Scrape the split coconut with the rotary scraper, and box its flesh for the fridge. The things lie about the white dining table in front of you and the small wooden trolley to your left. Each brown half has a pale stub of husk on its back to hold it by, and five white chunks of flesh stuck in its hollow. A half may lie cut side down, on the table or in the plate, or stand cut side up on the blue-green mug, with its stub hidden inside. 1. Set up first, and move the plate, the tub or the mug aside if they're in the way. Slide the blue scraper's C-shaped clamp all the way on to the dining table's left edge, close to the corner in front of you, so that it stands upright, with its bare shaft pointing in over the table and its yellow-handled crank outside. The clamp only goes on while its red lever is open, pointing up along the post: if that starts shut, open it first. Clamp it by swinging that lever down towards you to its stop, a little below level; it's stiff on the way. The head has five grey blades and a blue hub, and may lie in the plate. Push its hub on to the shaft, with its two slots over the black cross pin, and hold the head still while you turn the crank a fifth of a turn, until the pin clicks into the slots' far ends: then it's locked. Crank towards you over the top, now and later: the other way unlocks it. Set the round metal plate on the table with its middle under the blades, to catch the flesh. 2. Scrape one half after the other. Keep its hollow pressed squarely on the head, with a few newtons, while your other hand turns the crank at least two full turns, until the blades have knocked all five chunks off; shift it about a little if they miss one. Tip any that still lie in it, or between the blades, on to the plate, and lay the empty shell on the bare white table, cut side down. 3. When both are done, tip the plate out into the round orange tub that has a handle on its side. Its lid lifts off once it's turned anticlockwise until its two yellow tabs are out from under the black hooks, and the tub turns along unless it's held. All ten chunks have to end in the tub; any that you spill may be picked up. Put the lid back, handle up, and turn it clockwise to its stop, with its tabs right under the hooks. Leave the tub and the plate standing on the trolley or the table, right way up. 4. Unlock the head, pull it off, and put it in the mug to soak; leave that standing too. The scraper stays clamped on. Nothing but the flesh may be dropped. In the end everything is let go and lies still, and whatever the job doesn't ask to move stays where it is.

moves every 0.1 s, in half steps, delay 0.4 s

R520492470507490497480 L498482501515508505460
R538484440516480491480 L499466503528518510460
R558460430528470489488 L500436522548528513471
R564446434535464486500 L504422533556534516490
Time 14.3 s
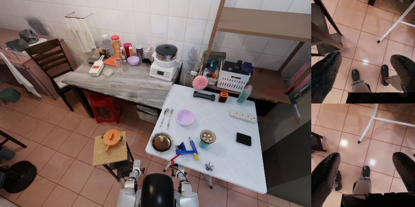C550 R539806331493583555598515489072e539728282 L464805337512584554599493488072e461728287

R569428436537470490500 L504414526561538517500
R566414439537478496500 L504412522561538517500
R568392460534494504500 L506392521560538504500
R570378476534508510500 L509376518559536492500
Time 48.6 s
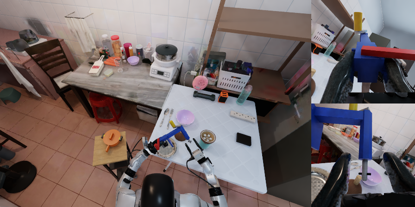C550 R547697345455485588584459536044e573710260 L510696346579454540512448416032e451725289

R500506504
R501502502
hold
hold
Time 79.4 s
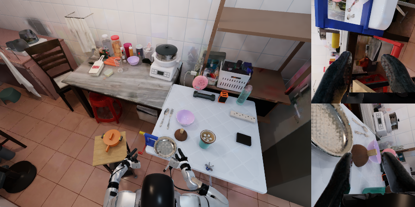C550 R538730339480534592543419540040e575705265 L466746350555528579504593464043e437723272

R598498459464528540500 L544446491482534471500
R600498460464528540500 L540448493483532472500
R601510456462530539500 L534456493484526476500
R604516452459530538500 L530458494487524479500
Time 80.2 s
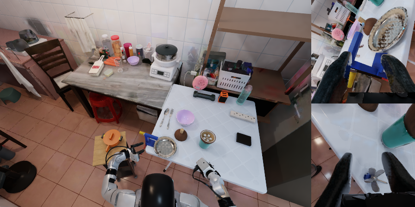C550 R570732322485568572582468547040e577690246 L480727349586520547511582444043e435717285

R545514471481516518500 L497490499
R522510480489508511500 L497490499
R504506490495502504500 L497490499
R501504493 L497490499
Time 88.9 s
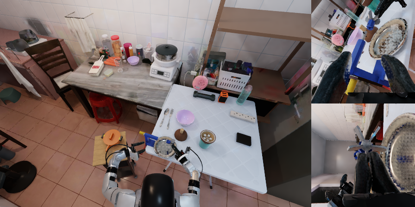C550 R525733353446502584503600500003e547729272 L481724348589517543513580442043e435716287

R478484498505492502498
R480482497505494502498
R480482497505494502498
R478482498507492501498
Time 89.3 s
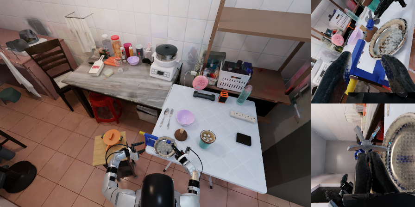C550 R524733353446501584503600500003e547729272 L481724348589517543513580442043e435716287

R478482498508492503498
R478482498506492504498
R478486498505492502498
R478484498505492502498
R478484498505494502498
R478482498507494501498
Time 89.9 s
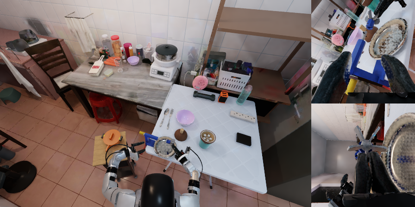C550 R524733353446501584502600501003e547729272 L481724348589517543513580442043e435716287

R478482498507492501498
R478484498505492502498
R478484498505492502498
R475482497505492502498
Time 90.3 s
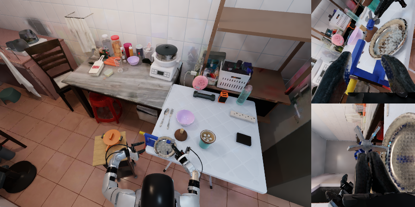C550 R524733353446501584502600500003e547729272 L481724348589517543513580442043e435716287

R471478497505492502498
R466474496505490502498
R463472493506490504498
R465474494506490504498e481504506
R471476497507492506498e481504507
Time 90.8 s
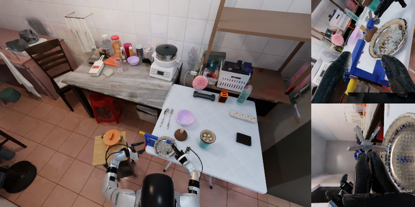C550 R524733353446502584503600500003e546730272 L481724348589517543513580442043e435716287

R477482496505492502498
R481484497506492500498
R478482498507492501498
R478482498507492501498
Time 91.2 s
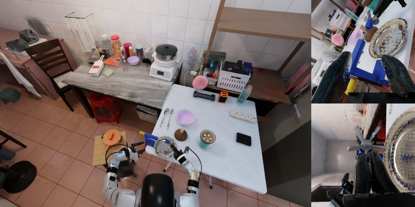C550 R522731352444501583501600500003e545730272 L481724348589517543513580442043e435716287

R478482500507494501498
R480482499505494502498
R478482498505492502498
R478480498505492502498
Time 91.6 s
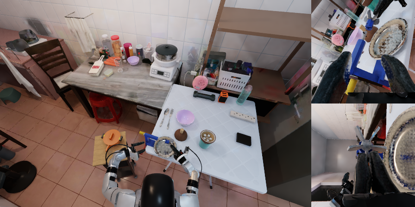C550 R522731352444501583502600500003e544730272 L481724348589517543513580442043e435716287

R478480498508492503498
R478480498508494503498
R478480498508494503498
R478482498505492502498
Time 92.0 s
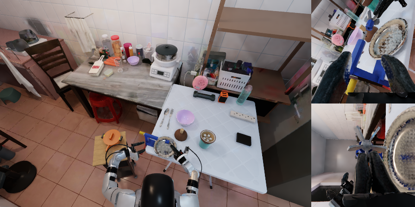C550 R522732353444502583502600500003e544730272 L481724348589517543513580442043e435716287

R478482498505492502498
R478482498505492502498
R480480497508494503498
R480480497508492503498
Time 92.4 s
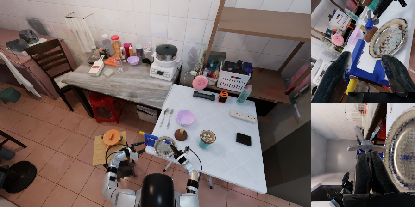C550 R522731353444501583502600500003e544730272 L481724348589517543513580442043e435716287

R472478500508492503498
R466478501505492502498
R464476501505492502498
R461474500507492501498
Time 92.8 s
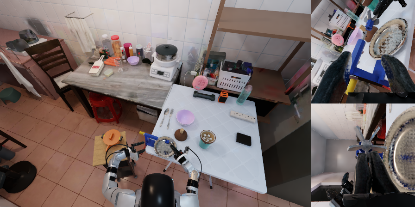C550 R522731353444501583502600500003e544730272 L481724348589517543513580442043e435716287

R468474500507492501498
R471478498507492501498
R475480497507492501498e486500508
R475480497508492503498e486500508
